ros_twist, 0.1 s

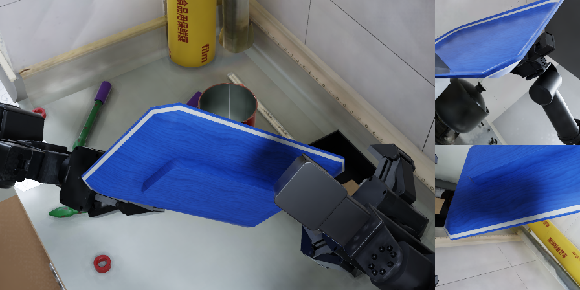R 428 -126 265, 34 79 -50, 77 7 64, 101. L 262 19 191, 44 -87 20, -63 -46 -62, 4. Camera 90 -409 829, 35 55 -76, 85 -53 0

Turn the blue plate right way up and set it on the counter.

right_twist: {linear: {x: 0.175, y: -0.065, z: -0.045}, angular: {x: -0.45, y: 0.41, z: -0.31}}
right_gripper: {position: 0.101}
left_twist: {linear: {x: -0.004, y: 0.017, z: -0.058}, angular: {x: 0.64, y: -0.27, z: 0.10}}
left_gripper: {position: 0.000}
